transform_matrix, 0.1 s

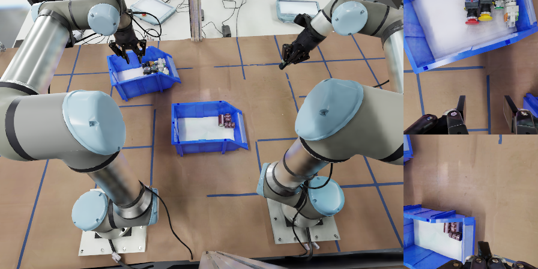R 496 -326 292, -4 44 -89, 4 -89 -45, 1. L 570 265 291, -1 1 -100, -3 -100 -1, 45. Camera -127 18 952, 46 -1 -89, -6 -100 -2
right matrix: 0.998 0.043 -0.042 0.496 0.057 -0.894 0.445 -0.326 -0.018 -0.446 -0.895 0.292; gripper: 0.001
left matrix: 0.999 -0.035 -0.005 0.570 -0.035 -0.999 0.009 0.265 -0.005 -0.009 -1.000 0.291; gripper: 0.045

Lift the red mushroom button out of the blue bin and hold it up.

right matrix: 1.000 0.016 -0.021 0.482 0.026 -0.706 0.707 -0.377 -0.003 -0.708 -0.707 0.274; gripper: 0.000
left matrix: 0.999 -0.050 -0.004 0.659 -0.050 -0.999 0.009 0.274 -0.005 -0.009 -1.000 0.224; gripper: 0.046
